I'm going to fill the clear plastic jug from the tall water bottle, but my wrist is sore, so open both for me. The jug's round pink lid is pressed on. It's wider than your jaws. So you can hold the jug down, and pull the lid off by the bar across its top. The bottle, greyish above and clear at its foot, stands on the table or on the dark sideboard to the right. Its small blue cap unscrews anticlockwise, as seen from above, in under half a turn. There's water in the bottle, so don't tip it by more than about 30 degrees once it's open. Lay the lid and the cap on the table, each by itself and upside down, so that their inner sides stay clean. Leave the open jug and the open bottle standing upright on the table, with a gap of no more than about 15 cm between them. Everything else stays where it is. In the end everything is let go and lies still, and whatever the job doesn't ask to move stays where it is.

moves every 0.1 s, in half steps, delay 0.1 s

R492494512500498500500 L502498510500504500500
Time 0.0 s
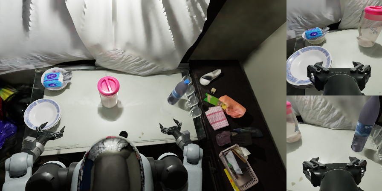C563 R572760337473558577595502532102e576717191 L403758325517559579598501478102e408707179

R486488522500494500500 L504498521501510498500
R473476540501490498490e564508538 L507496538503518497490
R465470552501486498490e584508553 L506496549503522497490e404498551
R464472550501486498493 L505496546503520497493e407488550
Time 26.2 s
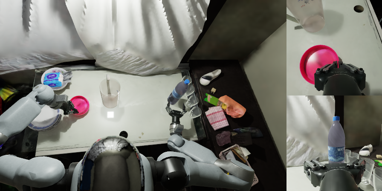C563 R593751371517510598598502482099e631687247 L426780349542591501500501400004e356693271

R513502501499502497500e495512478 L503508499
R513500501500502496500e493516473 L503508499
R516502498499504497500 L503508499
R509502500 L501506498
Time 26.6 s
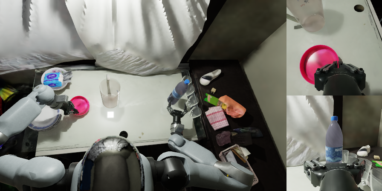C563 R595751371519510598598500481099e631689245 L426781349542591501500501400004e356693271

R504502500 L501504498
Re497508488 L501504498
Re497508488 L501504498
L501502498
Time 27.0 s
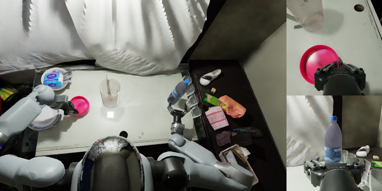C563 R596751372520510598598500480099e630689244 L426782349542591501500501400004e356693271

L503502499
hold
hold
hold
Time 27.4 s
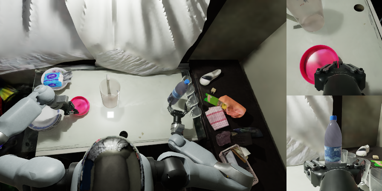C563 R596752371519510598598500480099e630689243 L427782349542591500500500400004e356694271

hold
hold
hold
R501502507 L500500500499500502525
R503502517 L500500500499500502525
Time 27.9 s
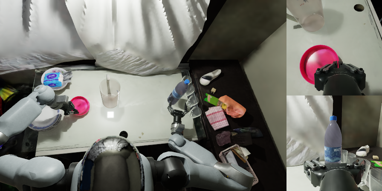C563 R596752372519510598598499481099e630691243 L426782349542591500500500400008e356694271

R509502537 L503498499500502500519
R514502552e481554489 L500498500500502500506
R517502565e477564492 L498490499
R522502567 L497484501
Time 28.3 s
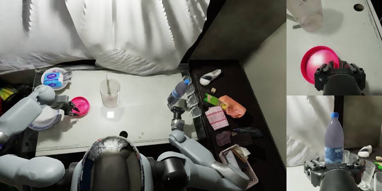C563 R598753381519511598598499481099e628697243 L427782349542591500499500400028e356693271

R515498544 L497488501
R510500535 L495474502
R507504538 L494464499
R509500537 L494464504
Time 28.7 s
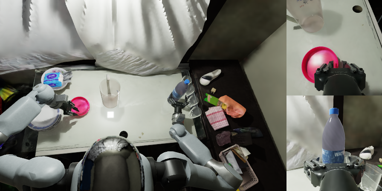C563 R600754390519511598598499481099e625704244 L426777349542591500499500400028e355692271

R506500525 L497470501
R502502514 L496472500e495478498
R502502510 L495474502e494478499
R501500507 L496482500
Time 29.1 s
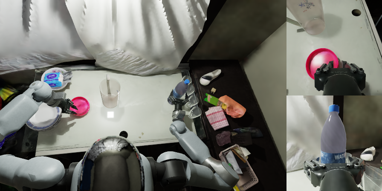C563 R601754394519510598598499481099e624707246 L425771349542591500499500400028e355689271

R501500507 L498486499
R499500506 L498488499
R500500504500500500460 L498488499
R499500502500500500460 L498486499
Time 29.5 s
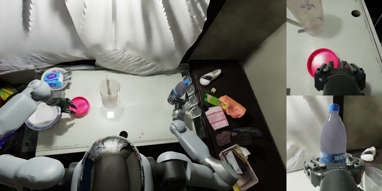C563 R601754395520510598598499480090e624708247 L425769349542591500499500400028e354688270

R500500500500500500460 L496484500
R500500500500502500460 L497488501
R500500500500502500460e495508496 L497494501
R500500500499500502460 Le497488501
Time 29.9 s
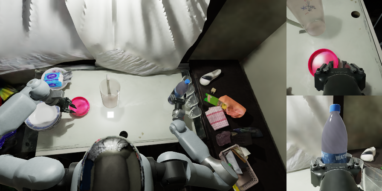C563 R601754395520510597598499480075e623708247 L425768349542591500499500400028e354687270

R500500500499500502460 Le497488501
hold
hold
hold
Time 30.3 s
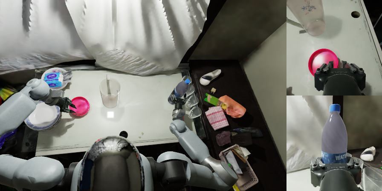C563 R601754395520510597598499480075e623709246 L424767349542591500499500400028e354686270

hold
hold
hold
hold
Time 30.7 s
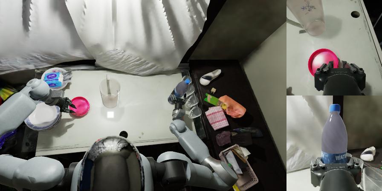C563 R601754395520511597598499480075e623708246 L424767349542591500499500400028e354686270

R498492499 L504498500503502497500
R498482499 L510494498508506497500
R491466496501494498490 L520490494514514493500
R485450495503488497490 L529484494521522488500
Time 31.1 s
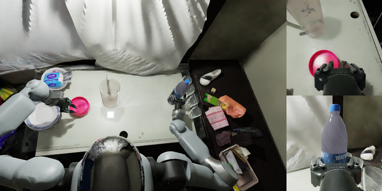C563 R600754393519513597598500481075e625705246 L427766349545589503494506400028e353684268

R465450491505478498490 L532482493524524487500
R447462481504470500490 L533480491525524487500
R438480472503464499490 L537478491526524486506
R436482471503462497490e516442498 L535480490525524487506
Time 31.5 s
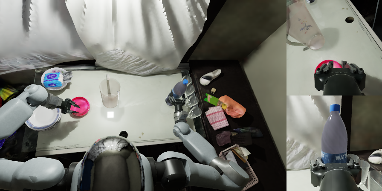C563 R590749389499512599600501501075e629694246 L433762348555583511478527406030e351681262

R463486485503476497490e506476492 L521490492514514493500
R463484485504478500490 L521488492515514491500
R446482478504468500490 L528482495523520488500
R461486485503478497490 L519488493516512494500
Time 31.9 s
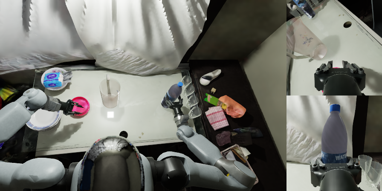C563 R579748383478512597598501522075e631687245 L439758347562577515468542415033e351678259

R465488486503478497490e497502483 L521488492516512494500
R445486477504468500490e494510475 L530484492524520491500
R465486484504480500490 L522490490516514494500
R467486485504480500490 L522490490516512494507
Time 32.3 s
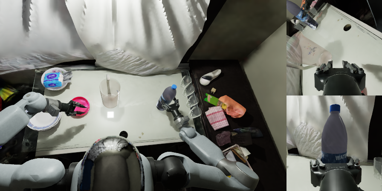C563 R570749378463512592593500538075e631685244 L443755346567572518463554425033e350676256

R446484478504468500490e497508492 L529482494524518491507
R461486485503476499490e494518484 L522488490514514493500
R468484488504480500490 L521488492516512494500
R448482479504470500490 L529484494526516492500
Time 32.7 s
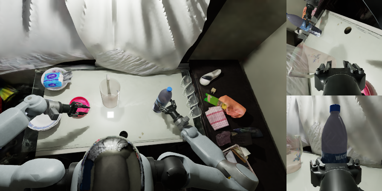C563 R561748373446512583584500554075e631686243 L448752345573565521458567438040e350674255

R458486485504478500490e497514501 L525490489517512492500
R462486487504478500490e494526495 L524488491517512492505
R448486479504470502490 L527482494526516492505
R460484486504478500490 L521488492518512495500
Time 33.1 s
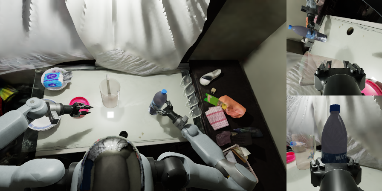C563 R549748367430512570571501571075e630689244 L454748344579557523457579456044e350673253

R462486487504478500490 L522488490518510495500
R445488475504470500490e492534512 L529480494526514492500
R460488486504478500490e491532505 L524488491518510495500
R461486489504478502490 L523488493520508496505
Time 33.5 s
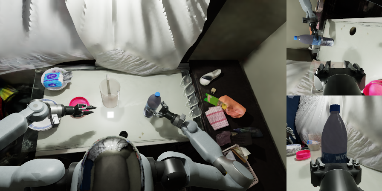C563 R540748362419511557558501582075e630693246 L458745343583550525457585471044e350673253

R446488478504470502490 L529482494527512493505
R460486486504478502490 L521488492519510493500
R462488487504478502490 L522488495519508493500
R449490477504470500490 L528482495527512493500
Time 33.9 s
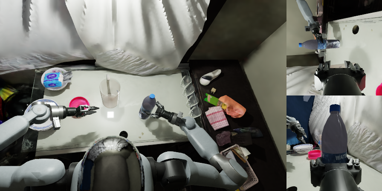C563 R531748356409512541541501591075e628699250 L463741343587542526459591490049e350673253

R460488486504478502490 L523486493520508496500
R460486491504478502490 L522486495520506494500
R448490479502470501490 L527482494529510494500
R460486486504480502490 L520490494518508495500
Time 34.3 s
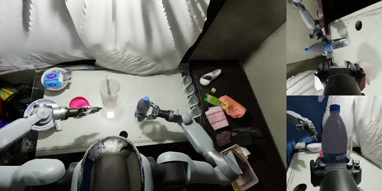C563 R520748349403511521521501598075e624707255 L468737342590533527463592511049e350674253

R461486489504478502490 L521486496520508494506
R447492476504468502490e467556544 L526482496532508493506
R461486489503480503490e473544531 L517490497520504496505
R462486492503480503490 L517490497520506496500
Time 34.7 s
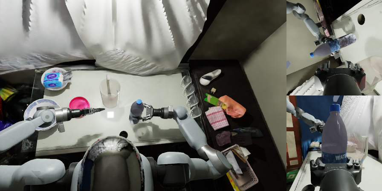C563 R512747345401510505505501600075e619716262 L472734341593525528467591527054e350676254

R449492477502468501490 L525482498532508493500
R459488488504478502490 L516492498519504493500
R465490491504480502490 L513494499518504495500e504526500
R457498478502472501490 L520484500532506493500e505534502
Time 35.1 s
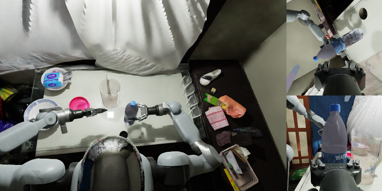C563 R504748340402512486486501599075e614722271 L476731340595517527472585545055e351680256

R455506482501474503490e472516562 L524480500537506491505
R470516493501482503490e483502552 L520484500536504492505
R490524502502492501490 L520484500537504491500
R496524505 L521484498535506490500
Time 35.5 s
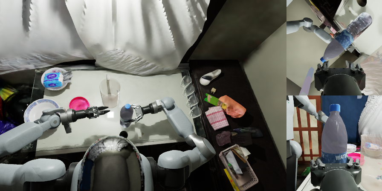C563 R497752336404510472472500596075e610724279 L481726339597503525480570568059e352687257

R499516506 L520486500535504492500
R500506504e509484513 L516488503536502492500
R501504503e515476516 L517488501537502491500
R505504502 L517488501535502490500
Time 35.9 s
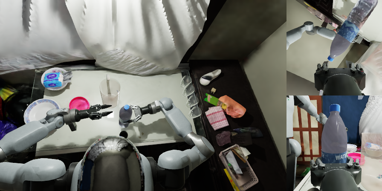C563 R496753336404509472472499596075e609724281 L485722339597490521487549586059e354695260

R505504504 L517488501535502490500
R505504504 L517488501537502491500
R505504504e513480510 L514490502535502492500
R505504504e516476514 L511490505529500494500e523546504
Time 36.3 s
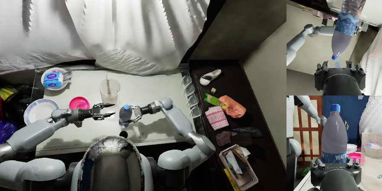C563 R497753336404509472472499596075e611722282 L489719337597478514492526596059e358703263

R505504502 L506492507522500495500e520540500
R504502502 L505494504519500493500
L506496505518500495500
L507494503518500495500
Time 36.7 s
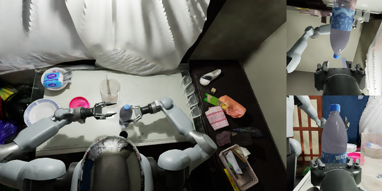C563 R497753337404510472472499596075e612720283 L491717338596473510493511599059e362710264

Re512478512 L505494504515498496500
Re511478514 L505496504512498497500e519532493
L503496503512500497500e522536490
L500498504508500497500
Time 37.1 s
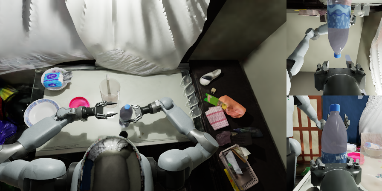C563 R497753337404510473472499596075e613718284 L493716337595469506494501600059e364714264

L498502505
L499504502
hold
hold
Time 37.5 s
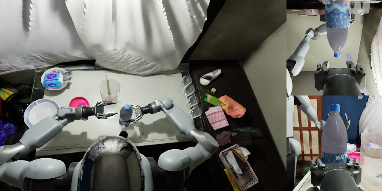C563 R497753337404510473472499596075e613718285 L492716338595469506493500600059e366716264

hold
hold
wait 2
L508498501
L514498502
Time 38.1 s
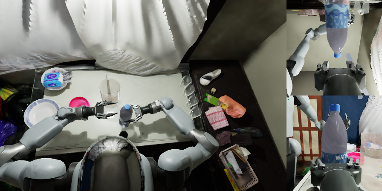C563 R497753337404510473472499596075e613718285 L493716338595469506493499600059e366717264

L529496504500500500495
L538496504500500500495e526534501
L533494500e526534496
L523494502
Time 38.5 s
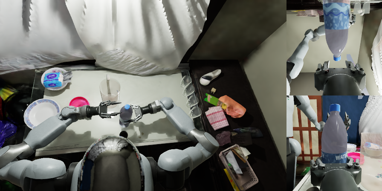C563 R497753337404510473472499596075e613718285 L499716339595469506493499600055e369721265

L521496503
L522496501
L520496500
L516496498e515518496
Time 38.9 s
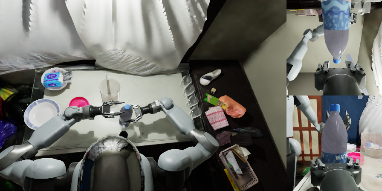C563 R497753337404510473472499596075e613718285 L503716339595469507493499600055e372725265

L512496499e514518493
L512494499
L513496499
L513496499
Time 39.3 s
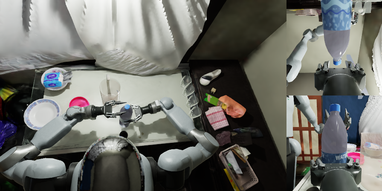C563 R497753337404510473472499596075e613718285 L505716339595469507493499600055e374727265

L509496500500500500460
L503496499500500500460
L503496499500500500460
L502498501500500500471
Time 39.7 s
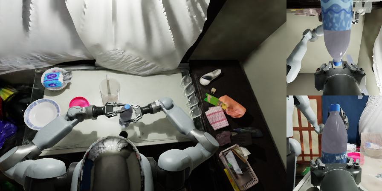C563 R497753337404510473473499596075e613717285 L506716339595469507493499600030e375727265

L500498500500500500471
L500498500500500500471
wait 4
R498502499500504500490 L500498500500498500490
R499502502500510500490 L500498500500494500490
R499500502500522500490 L501498498500488500490
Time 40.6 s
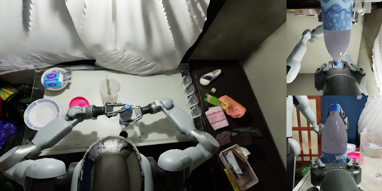C563 R497753338403510476476499597075e615716282 L506716340595469509491500600030e374727264

R497500503500530500490 L501498498501484498490
R498500499500532500490 L500496496501482498490
R496500498498534499490 L500496496500480500490e502510452
R497500497498534499490 L501496494500480500490e507512450
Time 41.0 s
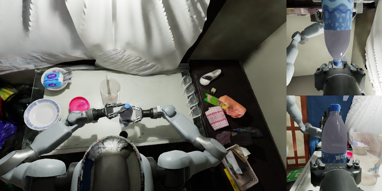C563 R497753340401510501501499600075e621711273 L506716341593470522477499597030e374727258

R498500495500534500490 L501496494499482497490
R499500497500536500490 L500496496501482498490
R499500497497536501490 L501498498500480500490
R499500497497534501490 L502498496500480500490e517514453
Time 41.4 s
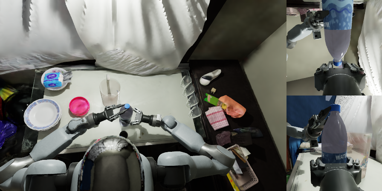C563 R498753342405510528528498596075e626705264 L506715341588469535463499593030e375729249

R497502497497534501490 L502498496501480498490e521518448
R499500497497536501490 L501498498499480497490
R499500497497536501490 L499498497498480499490
R500502496497536501490e492518459 L499498497500480500490
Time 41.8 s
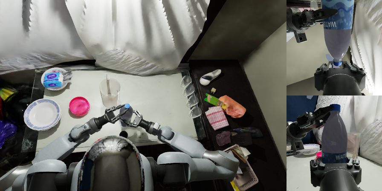C563 R499753344416510553553498585075e627703257 L506715340582469548449499586030e378732241

R499502497497536501490e486530454 L499498497500480500490
R498502499497534503490 L500496500498484499490
R498502499497532503490 L500494500498488499490
R497502497497520503490 L500486500500494500490
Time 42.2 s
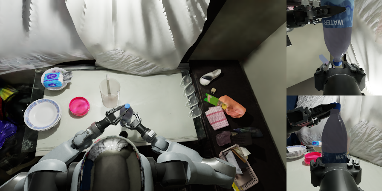C563 R500753345432509572573498569075e624707251 L506714340576469557440499580030e381733236

R495502496497510501490 L500484500
R495502496497506501490 L500484500
R496502498497504501490 L499488502
R496502498 L497492501
